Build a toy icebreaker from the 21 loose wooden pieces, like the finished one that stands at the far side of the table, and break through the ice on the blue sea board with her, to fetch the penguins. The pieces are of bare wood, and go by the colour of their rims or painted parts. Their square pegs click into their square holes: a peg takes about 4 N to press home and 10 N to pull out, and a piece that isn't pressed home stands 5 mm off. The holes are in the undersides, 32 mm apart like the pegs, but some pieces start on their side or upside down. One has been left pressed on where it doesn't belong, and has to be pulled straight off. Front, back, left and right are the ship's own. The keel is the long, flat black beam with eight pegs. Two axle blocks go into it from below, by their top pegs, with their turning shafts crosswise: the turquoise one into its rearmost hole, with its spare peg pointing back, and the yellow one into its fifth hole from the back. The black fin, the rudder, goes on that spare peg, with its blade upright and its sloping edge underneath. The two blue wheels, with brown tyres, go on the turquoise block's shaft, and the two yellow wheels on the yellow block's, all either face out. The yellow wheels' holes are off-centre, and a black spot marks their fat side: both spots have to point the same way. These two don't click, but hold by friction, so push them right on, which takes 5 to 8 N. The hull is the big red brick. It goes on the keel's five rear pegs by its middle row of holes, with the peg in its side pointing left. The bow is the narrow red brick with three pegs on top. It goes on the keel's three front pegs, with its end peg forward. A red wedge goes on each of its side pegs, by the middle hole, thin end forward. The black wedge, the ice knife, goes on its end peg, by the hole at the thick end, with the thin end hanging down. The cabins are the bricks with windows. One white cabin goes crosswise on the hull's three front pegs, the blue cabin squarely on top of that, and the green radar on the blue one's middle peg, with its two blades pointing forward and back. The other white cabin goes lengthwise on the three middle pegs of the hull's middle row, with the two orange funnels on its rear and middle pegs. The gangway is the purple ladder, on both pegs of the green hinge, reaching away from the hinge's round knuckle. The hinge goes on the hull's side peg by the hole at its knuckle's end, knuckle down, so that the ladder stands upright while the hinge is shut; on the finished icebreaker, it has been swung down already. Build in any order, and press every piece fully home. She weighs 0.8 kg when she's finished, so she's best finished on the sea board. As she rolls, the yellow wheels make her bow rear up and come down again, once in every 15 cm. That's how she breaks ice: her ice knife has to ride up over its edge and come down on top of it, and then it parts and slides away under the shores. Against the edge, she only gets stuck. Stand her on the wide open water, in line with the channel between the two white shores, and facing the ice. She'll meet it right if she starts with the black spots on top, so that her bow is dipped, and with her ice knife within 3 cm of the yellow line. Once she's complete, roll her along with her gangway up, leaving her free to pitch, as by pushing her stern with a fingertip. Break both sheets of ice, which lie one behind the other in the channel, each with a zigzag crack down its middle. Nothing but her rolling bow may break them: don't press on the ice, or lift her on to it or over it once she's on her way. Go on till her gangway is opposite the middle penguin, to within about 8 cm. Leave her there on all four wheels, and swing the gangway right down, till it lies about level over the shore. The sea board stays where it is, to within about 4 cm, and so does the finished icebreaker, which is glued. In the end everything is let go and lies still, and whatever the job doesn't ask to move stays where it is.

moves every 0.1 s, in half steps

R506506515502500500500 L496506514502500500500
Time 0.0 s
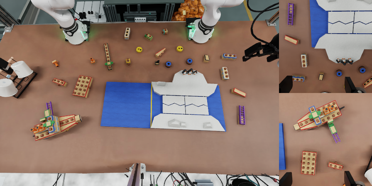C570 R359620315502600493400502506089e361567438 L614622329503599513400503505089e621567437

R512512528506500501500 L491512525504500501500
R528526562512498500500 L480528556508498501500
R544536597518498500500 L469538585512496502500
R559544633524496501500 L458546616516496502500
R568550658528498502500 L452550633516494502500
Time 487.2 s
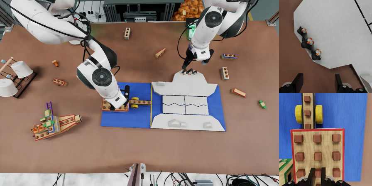C570 R460698306495600502498502400014e381605390 L570693367500600500445500417058e621564455

R567518539496506501490
R564522535494506499490
R559526530494506499490
R540534515494506499490
R524538503494506497490
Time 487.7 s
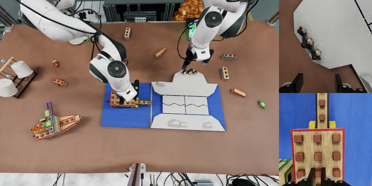C570 R470700314494600501498501400014e387606392 L570693367500600500445500417058e621564455

R513534494494506497490
R508528489494506497490
R506520489496506497490
R508516489494506497490
R510514489494506497490
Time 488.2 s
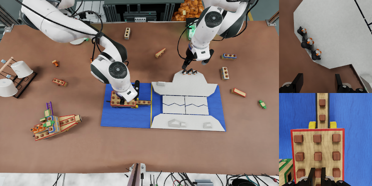C570 R470702314494600501498501400014e387606392 L570693367500600500445500417058e621564455

R510514489494506497490
R507514491496504497490
R503512494
R503506496
hold
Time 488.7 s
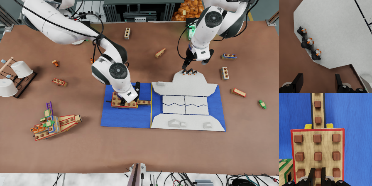C570 R471704313495600499495499400014e387607391 L570693367500600500445500417058e621564455

hold
R500494502
R500496502
hold
hold
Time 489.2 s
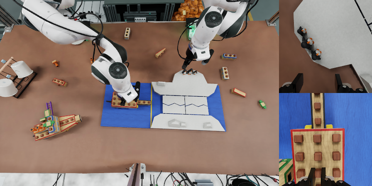C570 R472703313496600499495499400014e387607391 L570693367500600500445500417058e621564455

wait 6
R498502500
R498506500
R498510500
R498512500
R498518498
R498522498
R498522498
R498528498
R498532498
R498532498
R500532498
R500532498
R500532498
R500532498
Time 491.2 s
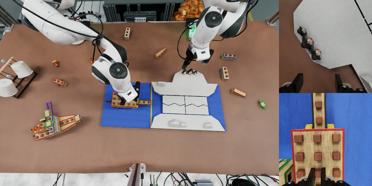C570 R471704313495600499496499400014e387607391 L570693367500600500445500417058e621564455

R500532498
R498530500
R498518500
R498520500
R498520500
R498520500
R498520500
R498520500
R498520500
R498520500
R498520500
R498520500
R496526499
R496534499
R496542499
R496550499
R496556499500500498490
R496564499
R496562499
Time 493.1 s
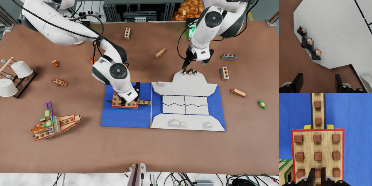C570 R472706313496600499496498400014e387608391 L570693367500600500445500417058e621564455

R494562501
R494552501
R494544501
R494526501
R494510501
R494512501502502498514
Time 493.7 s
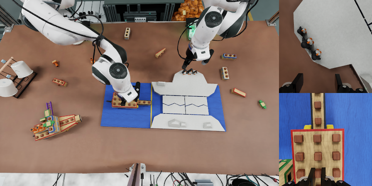C570 R472706313496600498496498400014e386607391 L570693367500600500445500417058e621564455

R494514501502502498508
R494516501502502498508
R494512499
R498510502
R497510504
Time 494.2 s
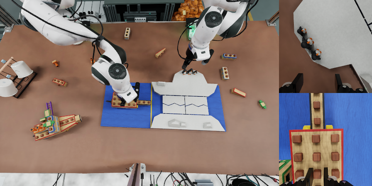C570 R471706313497600498496498400021e386607391 L570693367500600500445500417058e621564455

R497510504
R497510504
R497510504
R497510504
R497510504
R497510504
R497510504
R497510504
R497510504
R497510504
R497510504
R497510504
R497510504
R497510504
R497510504
R497510504
R497510504
R497510504
R497510504
R497510504502500500478
R497510504502500500478
R497510504502500500479
R496512503502500500486
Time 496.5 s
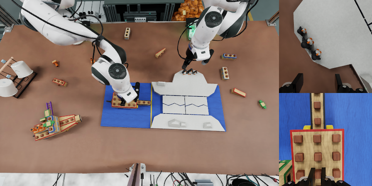C570 R472706313497600498496498400014e386607391 L570693367500600500445500417058e621564455

R496512503502500500486
R496512503502500500486
R496512503
R496512503
R496512503
R496512503
R496512503
R496512503
R496510501
R496506501504500499490
R496504499
R496502499
R496508499
R496512499504502497490
R496522499
R496534499
R496544499
R496554499
R496562499
R494570499
R494568499
R494568499
R494566497510500497490
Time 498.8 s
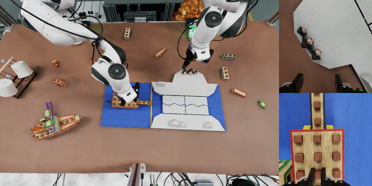C570 R471707313497600498495498400014e386608391 L570693367500600500445500417058e621564455

R494566497516502498490
R496564497516502498490
R496562497514500498490
R496560499500498500490
R496560503488496500490
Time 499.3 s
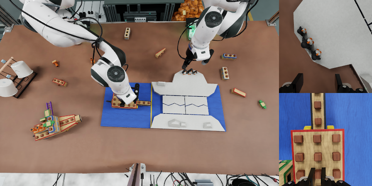C570 R471708312498600501494500400014e386609390 L570693367500600500445500417058e621564455

R496560503488496500490
R490560503490498503490
R482560500499498504490
R482560498510500503490
R484548498510500503490
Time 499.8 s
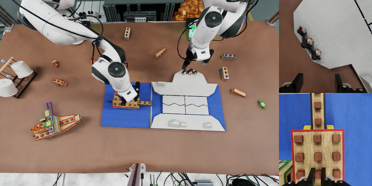C570 R473707313499600496495496400014e385606391 L570693367500600500445500417058e621564455

R484536498510498503490
R488520498510498503490
R492504497508498501490
R496504497508498501514
R496504497508498501508
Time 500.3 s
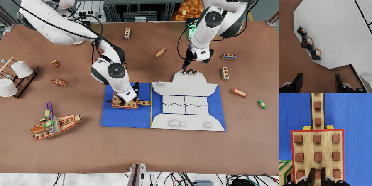C570 R471708313498600497494497400017e385606391 L570693367500600500445500417058e621564455

R496504497508498501508
R498504500508498501500
R500504502506496501500
R500504502506496501500
R502504500506496499500
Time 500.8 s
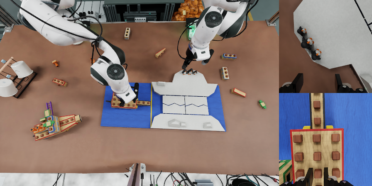C570 R471708312498600498494498400022e385607391 L570693367500600500445500417058e621564455

R504504501
R504502501
R504502501
hold
hold
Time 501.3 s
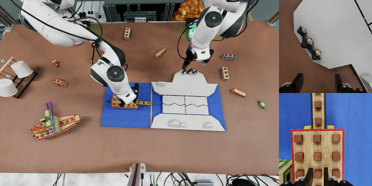C570 R471708312498600500495500400022e386608391 L570693367500600500445500417058e621564455

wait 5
R502486502
R502468502
R500444502
R498418502
R473416508496502497517
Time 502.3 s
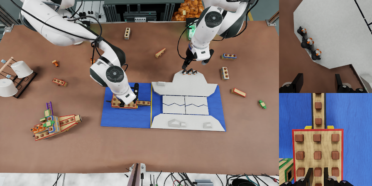C570 R471705312499600501495501400022e385607391 L570693367500600500445500417058e621564455

R449420519495504495517
R400442539493506491516
R360464554491508489500
R321482569492510487500
R297492584490510487500
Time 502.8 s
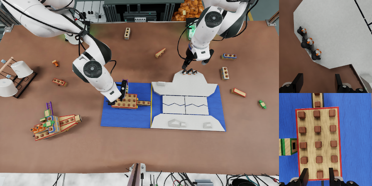C570 R456700314509600500491501400038e372594397 L570693367500600500445500417058e621564455

R288496595490512487500
R287498601487512488500
R287502603487512490500
R287506601487512492500
R287510599487514494500
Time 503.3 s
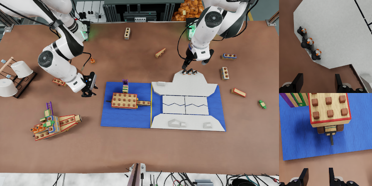C570 R423699325527596497484502401038e355576417 L570693367500600500445500417058e621564455

R288516593488514498500
R333520573489512509500
R329526572490512513500
R327528574493512509500
R304528579493514505500
